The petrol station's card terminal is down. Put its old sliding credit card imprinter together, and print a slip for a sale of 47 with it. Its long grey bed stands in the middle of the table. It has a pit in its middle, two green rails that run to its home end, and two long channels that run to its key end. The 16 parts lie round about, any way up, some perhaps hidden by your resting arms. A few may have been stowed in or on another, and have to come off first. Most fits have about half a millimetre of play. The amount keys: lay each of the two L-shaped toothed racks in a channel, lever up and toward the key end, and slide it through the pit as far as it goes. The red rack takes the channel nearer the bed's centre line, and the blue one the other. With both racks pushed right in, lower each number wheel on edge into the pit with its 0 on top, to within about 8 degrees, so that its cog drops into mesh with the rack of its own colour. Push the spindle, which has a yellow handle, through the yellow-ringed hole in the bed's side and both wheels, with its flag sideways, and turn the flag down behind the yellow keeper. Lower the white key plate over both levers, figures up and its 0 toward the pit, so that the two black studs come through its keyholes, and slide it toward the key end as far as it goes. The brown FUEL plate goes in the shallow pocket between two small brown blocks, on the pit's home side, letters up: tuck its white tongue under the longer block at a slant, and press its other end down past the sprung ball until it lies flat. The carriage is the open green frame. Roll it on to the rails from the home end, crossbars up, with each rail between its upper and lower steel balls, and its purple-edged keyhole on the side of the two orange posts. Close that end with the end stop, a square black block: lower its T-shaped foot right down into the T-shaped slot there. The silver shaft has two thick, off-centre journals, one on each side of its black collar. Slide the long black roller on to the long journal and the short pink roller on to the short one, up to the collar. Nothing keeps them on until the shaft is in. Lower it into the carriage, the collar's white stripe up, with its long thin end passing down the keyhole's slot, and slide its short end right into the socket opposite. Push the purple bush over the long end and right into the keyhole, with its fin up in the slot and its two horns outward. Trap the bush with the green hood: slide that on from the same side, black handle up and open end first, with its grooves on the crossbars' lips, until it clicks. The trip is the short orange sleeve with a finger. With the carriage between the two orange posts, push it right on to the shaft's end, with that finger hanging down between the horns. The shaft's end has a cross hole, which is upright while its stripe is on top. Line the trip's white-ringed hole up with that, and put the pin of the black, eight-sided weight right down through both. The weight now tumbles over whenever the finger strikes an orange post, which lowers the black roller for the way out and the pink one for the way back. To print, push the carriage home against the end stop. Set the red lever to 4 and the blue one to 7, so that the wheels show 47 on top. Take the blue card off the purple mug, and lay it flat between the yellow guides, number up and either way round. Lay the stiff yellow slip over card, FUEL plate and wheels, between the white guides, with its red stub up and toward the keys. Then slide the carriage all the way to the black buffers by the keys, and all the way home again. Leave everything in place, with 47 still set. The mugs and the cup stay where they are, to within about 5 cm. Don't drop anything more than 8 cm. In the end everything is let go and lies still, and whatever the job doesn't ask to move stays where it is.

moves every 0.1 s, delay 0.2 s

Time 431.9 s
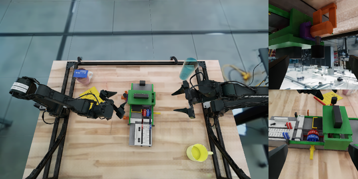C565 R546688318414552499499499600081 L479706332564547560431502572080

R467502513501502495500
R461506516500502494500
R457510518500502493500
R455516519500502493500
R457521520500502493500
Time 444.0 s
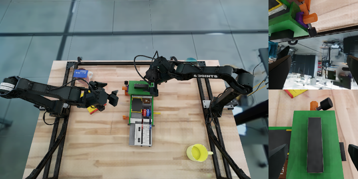C565 R511703351429570504505500600081 L465693345547561563414515549074

L465515544476466497500
L459513542475462496500
L454512537475459495500
L451510531475457494500
L450508525476456494500
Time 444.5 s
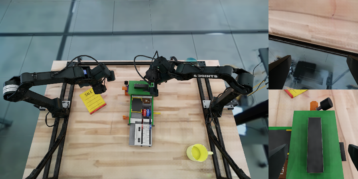C565 R511704351429570504505500600081 L447700366514584552406527481074

L452505517477456493500
L454503511479457493500
L458501506481459493500
L464498503483462494500
L471496500485467495500
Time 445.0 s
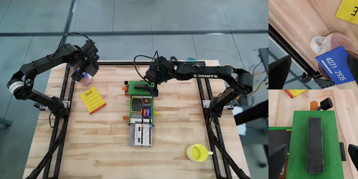C565 R511704351429570504505500600081 L423702374496598520452515414074

L477496500488473495500
L484497499491480496500
L491498499495488498500
L496499499498495500500
hold
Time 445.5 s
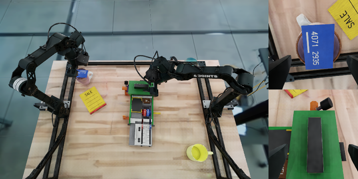C565 R511704351429570504505500600081 L413700374499600500493500400074

hold
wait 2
R501487500
R501473499
R501457500500500500460
R501450499500500500460
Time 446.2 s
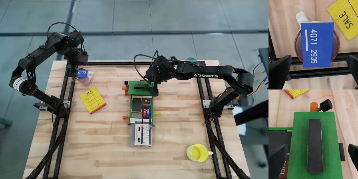C565 R511699351429571504505500600081 L413700374498600499494499400074

R501467499500500500460
R501489500500500500477
R500501501500500500489
hold
hold
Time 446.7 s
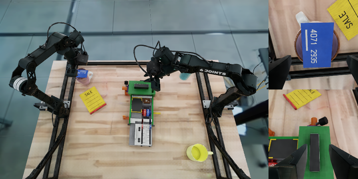C565 R511686351429571503505500600027 L413700374498600499494499400074

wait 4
R499503495499500499500
R496510481497500495500
R494519462495499491500
R495527446493499487500
R498531434493499484500
